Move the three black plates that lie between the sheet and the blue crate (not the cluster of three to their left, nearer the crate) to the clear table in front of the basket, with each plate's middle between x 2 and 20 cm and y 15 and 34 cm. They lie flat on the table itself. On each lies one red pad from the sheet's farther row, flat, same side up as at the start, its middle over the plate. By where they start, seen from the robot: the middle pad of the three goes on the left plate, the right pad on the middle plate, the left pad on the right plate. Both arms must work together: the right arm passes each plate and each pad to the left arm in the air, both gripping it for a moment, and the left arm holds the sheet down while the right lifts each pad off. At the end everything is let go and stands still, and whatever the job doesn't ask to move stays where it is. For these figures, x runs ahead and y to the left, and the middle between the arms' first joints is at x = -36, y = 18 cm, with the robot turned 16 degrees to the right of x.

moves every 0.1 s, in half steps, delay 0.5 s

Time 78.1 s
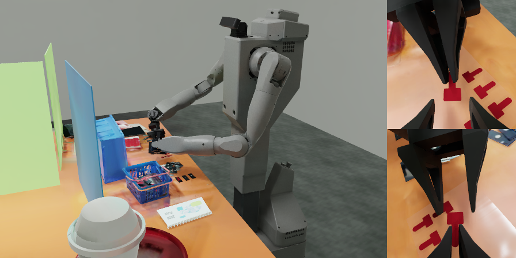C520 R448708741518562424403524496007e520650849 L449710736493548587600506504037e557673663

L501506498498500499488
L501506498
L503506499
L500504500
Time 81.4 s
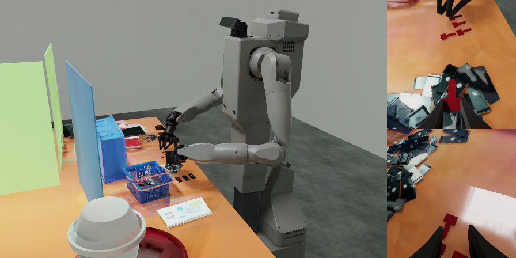C520 R454711736468562429420523556027e552663847 L473707692472554580596507528018e596674637

R515514488499518497500 L542522454501492498500
R511512493498518499500 L537522462501494498500
R508510496500514500500 L532520469501496498500
R508510496501512498500 L527516474500496500500
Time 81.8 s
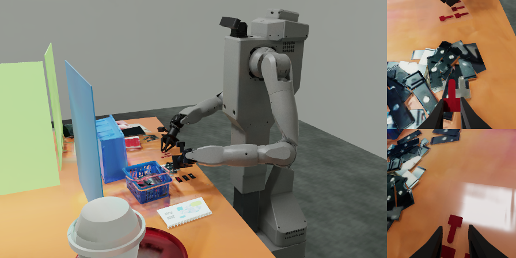C520 R456713734458562434429523567027e561667841 L480709680467555577593508535018e606672632

R505506498500510500500 L519512477
R504504499 L513508488
R504506501500506500500 L510508495501500498500
R501506504502506501500e504500499 L508510495
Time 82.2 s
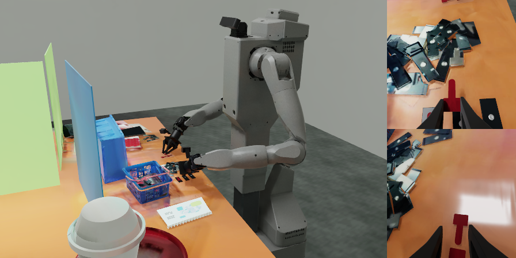C520 R458716733451562439438524574027e568671835 L487713672464556575592507539018e614669629

R501506503502506501500e504500499 L509514493501498498500
R503506503501506498500 L507516492
R504506499499508497500 L506516494
R504506501501508498500 L506516494
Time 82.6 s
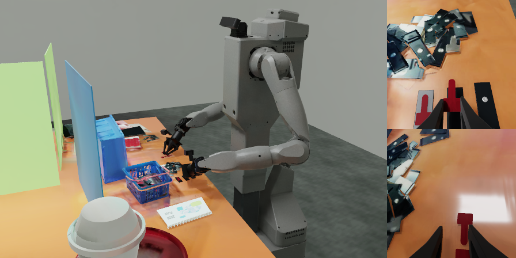C520 R459716732449562441441525577027e571672832 L489714669462556574591508541018e617668628

R506506500 L506512496
R504502501 L505506498
L504502501
hold
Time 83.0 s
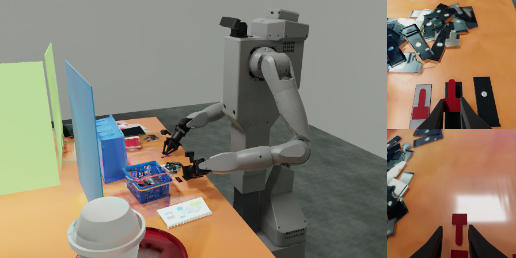C520 R458717732446562444445524580027e572673831 L490717667462556573591507541018e618668628

R501502503
R503502503
hold
hold
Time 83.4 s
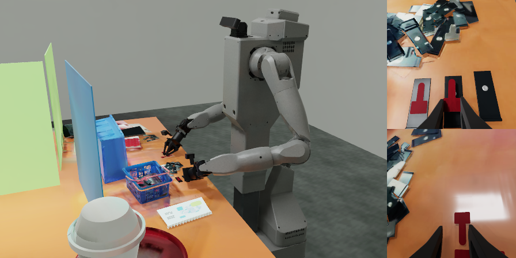C520 R458717732445562445446524581027e573673830 L490718667462556573591507542018e618668628

hold
hold
L500498500500498500514
L500496500500498500512
L502490501500500500507
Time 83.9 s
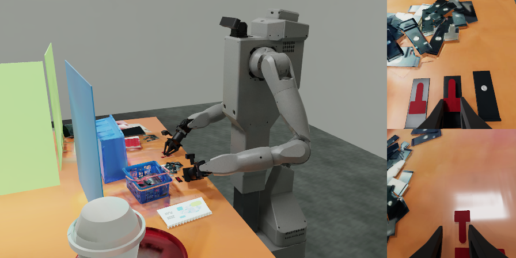C520 R459718732445563445446524581027e573673830 L491718667462556573591507541018e618668628

L500482500
L495470502
L492464504497498501500
L477458523496500501500
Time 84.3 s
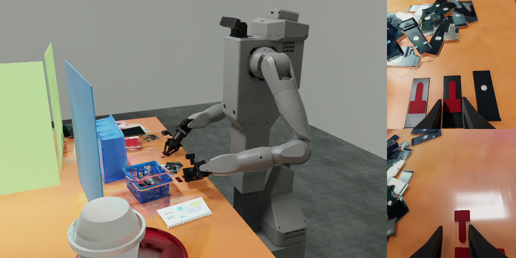C520 R459718732445563445446524581027e573673830 L491719667462556573591507542029e618668628

L464454540
L450462550496500501509
L440464555495500502509
L441470557497500503505
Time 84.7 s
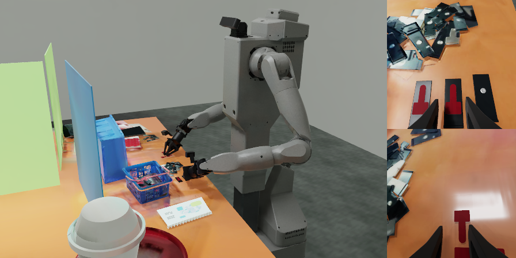C520 R459717732445563445446524581027e573673830 L490714667461556573590507543029e618668628

L443478556
L442484553497498501500
L442488553
L442490553497500501500
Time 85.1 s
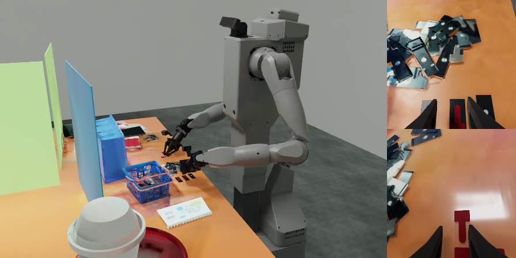C520 R459717732445563445446524581027e573673830 L484709675462560571590506543036e613669630

L440494553495500502500
L440494553
L442494555497498501500
L442498555
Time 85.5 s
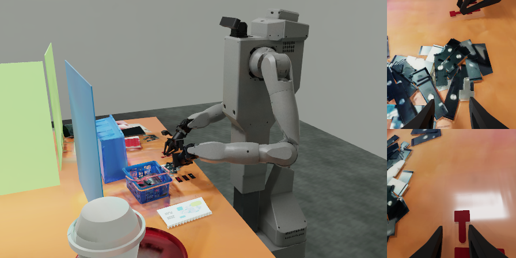C520 R459717732445563445446524581027e573673830 L475707687462561570590507542037e603673635

L442500553497498501500
L442502553496498501500
L444502554
L444502554
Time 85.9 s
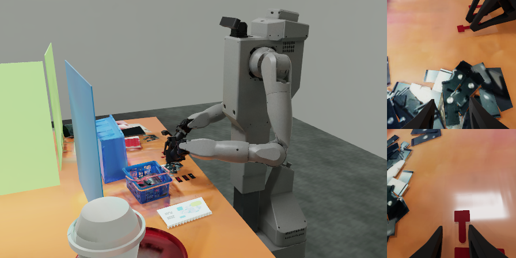C520 R459717732445563445446524581027e573673830 L465708697462562569590508542037e592676641

L447506551497500501500
L454510545
L458508538496500501500
L466506530
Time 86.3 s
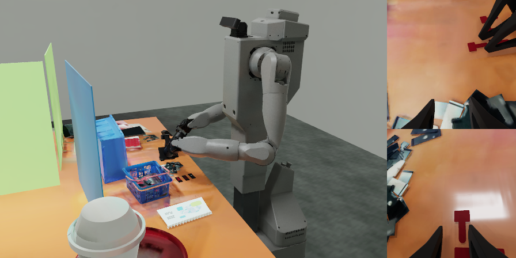C520 R459717732445563445446524581027e573673830 L455710708462564567590508543037e582677649

L473502522
L479504518
L483506513
L485506512
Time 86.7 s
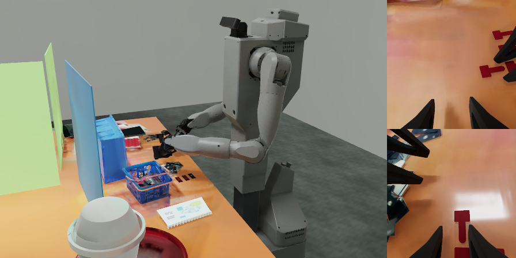C520 R459717732445563445446524581027e573673830 L447713718463565566590508542037e573677656

L486504510
L486504508497498501500
L486504510
L488502510
